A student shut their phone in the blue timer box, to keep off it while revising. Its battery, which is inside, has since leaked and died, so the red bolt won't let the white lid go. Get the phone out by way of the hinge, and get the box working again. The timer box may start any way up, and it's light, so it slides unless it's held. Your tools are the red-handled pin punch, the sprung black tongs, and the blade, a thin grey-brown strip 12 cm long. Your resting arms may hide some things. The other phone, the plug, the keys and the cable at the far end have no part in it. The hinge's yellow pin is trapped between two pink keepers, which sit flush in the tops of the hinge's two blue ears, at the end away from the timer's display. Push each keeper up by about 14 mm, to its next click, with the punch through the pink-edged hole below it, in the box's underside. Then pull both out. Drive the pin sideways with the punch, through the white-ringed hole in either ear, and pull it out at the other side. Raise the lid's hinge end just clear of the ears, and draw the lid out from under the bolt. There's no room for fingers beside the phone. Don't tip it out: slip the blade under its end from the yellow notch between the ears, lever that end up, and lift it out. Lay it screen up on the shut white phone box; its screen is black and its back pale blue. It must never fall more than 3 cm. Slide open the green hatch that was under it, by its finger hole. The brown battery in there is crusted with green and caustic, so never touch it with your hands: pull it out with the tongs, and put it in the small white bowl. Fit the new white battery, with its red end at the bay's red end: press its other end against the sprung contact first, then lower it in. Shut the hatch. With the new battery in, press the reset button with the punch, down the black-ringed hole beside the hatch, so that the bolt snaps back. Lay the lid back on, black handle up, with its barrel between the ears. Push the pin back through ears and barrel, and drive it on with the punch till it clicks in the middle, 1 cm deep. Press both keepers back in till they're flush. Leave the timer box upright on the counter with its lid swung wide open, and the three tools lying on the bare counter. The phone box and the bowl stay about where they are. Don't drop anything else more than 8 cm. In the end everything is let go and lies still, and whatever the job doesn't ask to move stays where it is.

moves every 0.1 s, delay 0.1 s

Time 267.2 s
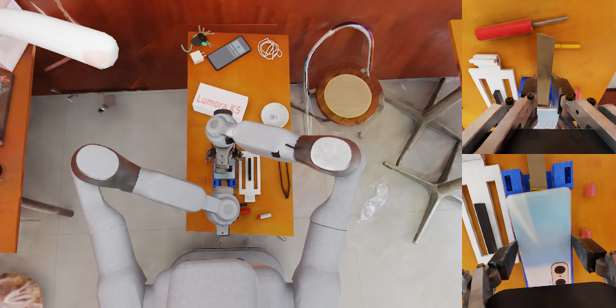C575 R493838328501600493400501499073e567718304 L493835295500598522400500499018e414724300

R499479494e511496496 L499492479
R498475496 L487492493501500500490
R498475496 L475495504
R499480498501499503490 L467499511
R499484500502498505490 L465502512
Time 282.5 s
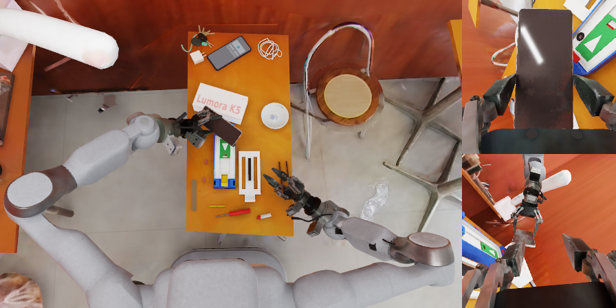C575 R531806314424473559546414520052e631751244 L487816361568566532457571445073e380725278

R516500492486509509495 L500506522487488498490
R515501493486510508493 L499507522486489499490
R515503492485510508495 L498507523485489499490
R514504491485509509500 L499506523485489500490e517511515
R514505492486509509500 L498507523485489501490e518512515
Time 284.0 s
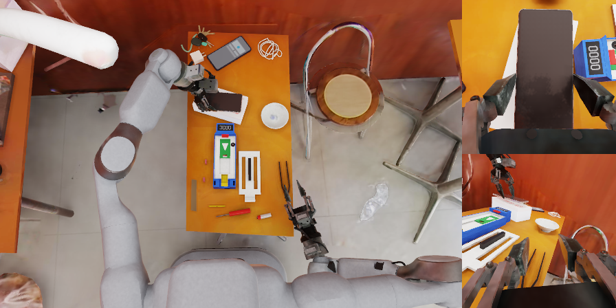C575 R551822309473516595590470531043e634746233 L486829385550586497494500400073e423739303

R496515499486509509500 L495500504
R495514500486509509500
R496512502487509509500
R495509503490507508500
R495504503493505506500
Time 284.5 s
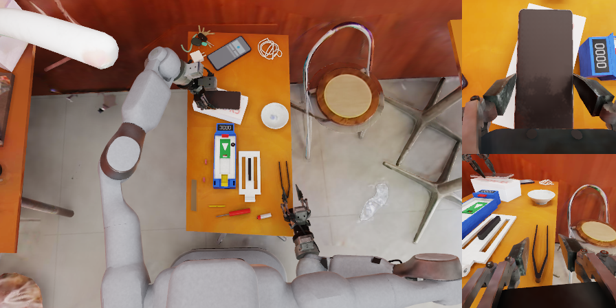C575 R551831308485536592597489521043e633748234 L485829386550586498496501400073e426740303

R496503503495504504500
R496503504497503503500
R497504504497502503500
R499504504496502503500
R499503504497503503500
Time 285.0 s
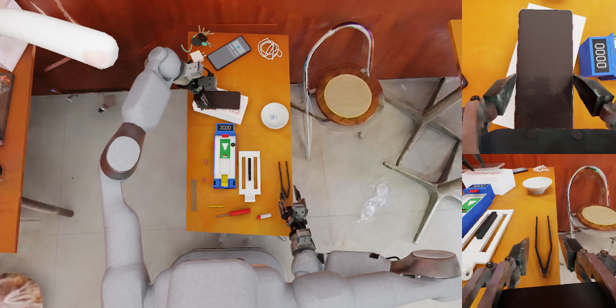C575 R550836309488545588599497515043e633750236 L485829386550586498496501400073e425740303

R499503504497503502500
R497501503
R497497503
R498497502
R498498501
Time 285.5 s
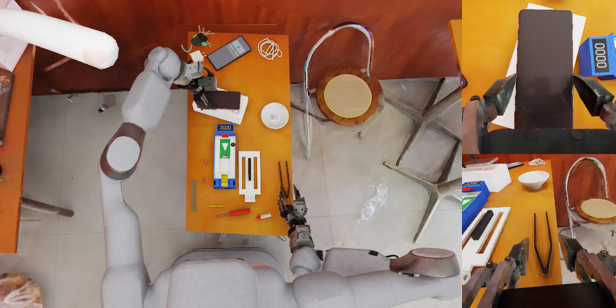C575 R550837310490548587599499512043e633751237 L485829386550586498496501400073e425740303

R498498501
R499498501
R499498501
R499498501
R499498501
R499498501
R499498501
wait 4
R500507504500501500500 L500504500
R500513507500502500500 L500507500
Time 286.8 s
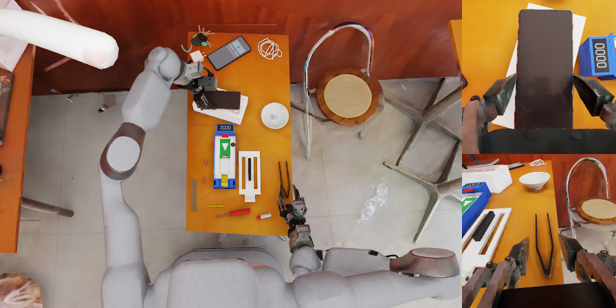C575 R550837310490548587599500512043e632751238 L485829386550586498496501400073e426741303

R500513507 L500507499
R500511506 L502504500
R500510505 L502501500
R499509505
R500508504 L501501500
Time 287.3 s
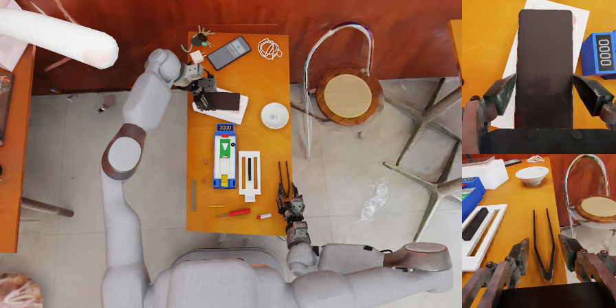C575 R549842313491548587599499510043e631756241 L485831386550586498496501400073e426742303

R500507504
R500507504
R500506504 L502501499
R500504503 L502501499500500500515
R500503502 L502501499500500500515
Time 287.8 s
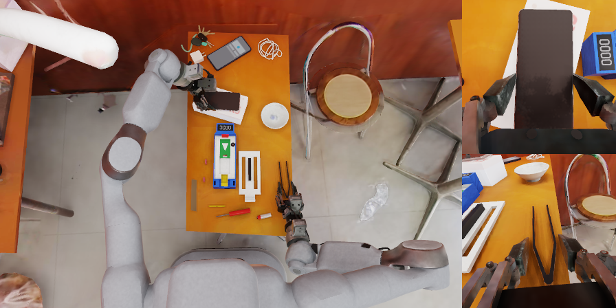C575 R549845315491548587599499510043e630758242 L485831386550586499496501400074e426742304

R500502501500500500483 L501501499499500500513
R500501501500500500483 L500500500499500500505
R500501501501500500488
hold
hold
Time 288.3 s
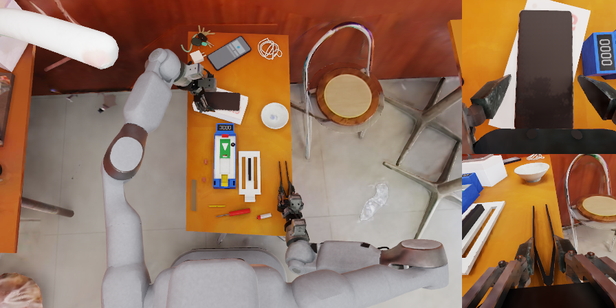C575 R549845315491547588599500510029e630758243 L485831387550587498496500400087e427743304

L501500498
L501500499
hold
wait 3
L498491498
L497483495
